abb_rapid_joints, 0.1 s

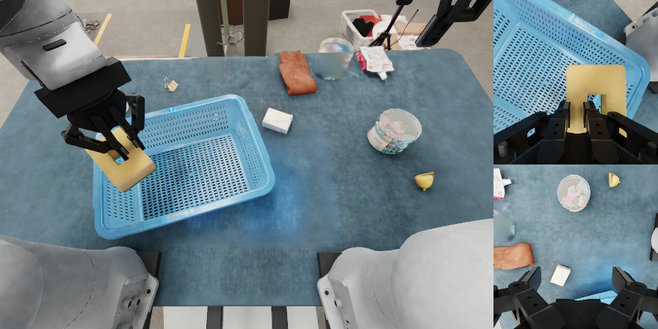R joints -1 -41 1 -153 0 114 45, 336 -252 318, 2 -1 -100, -100 0 -2, 85. L joints -5 -38 -3 -173 -13 121 89, 221 190 166, -24 -13 -96, -72 68 9, 14. Camera 22 -28 504, 44 2 -90, 1 -100 -2
T_ROB_R: MoveAbsJ [-1.1,-40.6,1.0,-153.1,0.1,113.5,44.7], vmax, fine, tool0;
T_ROB_R: g_MoveTo 84.9;
T_ROB_L: MoveAbsJ [-4.6,-38.0,-3.3,-173.2,-13.3,121.5,89.3], vmax, fine, tool0;
T_ROB_L: g_MoveTo 13.9;

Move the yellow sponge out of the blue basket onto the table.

T_ROB_L: MoveAbsJ [0.9,-37.0,3.1,-169.1,-5.2,117.4,94.1], vmax, fine, tool0;
T_ROB_L: g_MoveTo 0.0;
